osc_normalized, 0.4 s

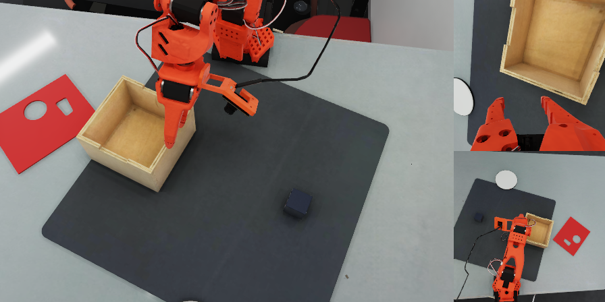R 213 -56 103, 40 -11 -91, -91 6 -41, 39. Camera 419 45 514, -40 -7 -91, -16 99 -1

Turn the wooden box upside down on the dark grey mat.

[0.129, -0.238, 0.003, 0.051, 0.168, -0.189, 0.34]
